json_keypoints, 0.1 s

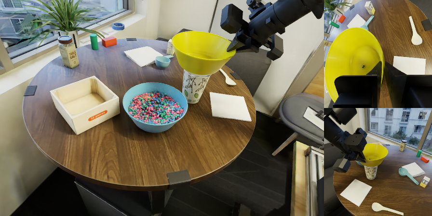R 497 -29 184, 55 -22 -80, -77 -50 -39, 2. Camera 425 509 397, 32 -67 -67, -86 -51 10
{"arm": {"points": [430.2, -3.1, 280.4, 505.1, -23.7, 188.3, 487.9, -34.9, 179.5]}}

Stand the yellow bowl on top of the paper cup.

{"arm": {"points": [428.7, -4.3, 277.6, 502.9, -24.4, 184.9, 487.4, -34.2, 176.8]}}
